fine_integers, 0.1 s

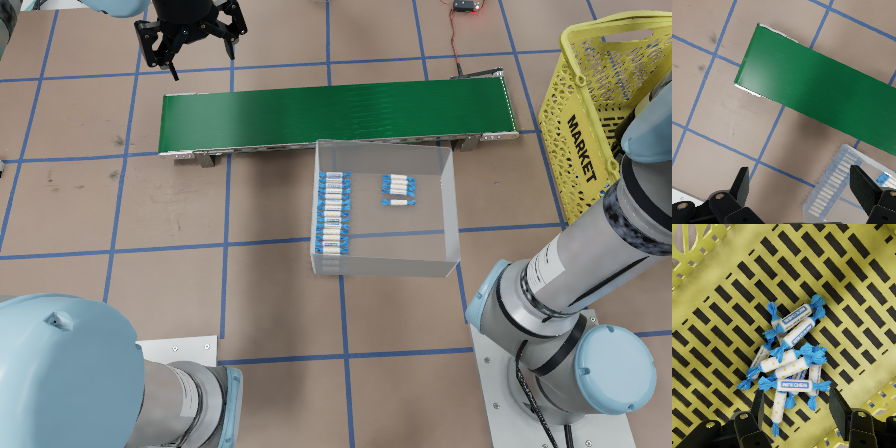R 415 -570 48, 0 1 -100, -74 68 0, 61. L 477 199 342, -1 5 -100, 43 -90 -5, 89. Camera -38 20 897, 39 -2 -92, -6 -100 -1
41507,-56969,4845,-12592,28734,110,6114,47659,19945,34242,-30180,-6748,44,8891

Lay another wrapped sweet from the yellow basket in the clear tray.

41495,-56983,3740,-12602,28726,73,7377,47659,19946,34243,-30180,-6749,44,8900
